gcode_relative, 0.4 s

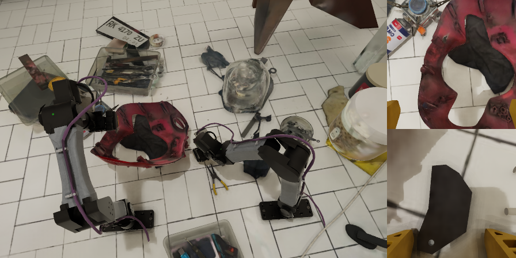R 290 -9 13, 54 25 -81, 42 -91 1, 59. L 274 359 310, 46 1 -89, 3 -100 0, 93. Camera -164 49 984, 50 -2 -87, -7 -100 -2

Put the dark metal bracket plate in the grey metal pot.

T1 G91 G1 X4.8 Y-0.1 Z-6.5 A-0.1 B0.1 C0.0 S58.6
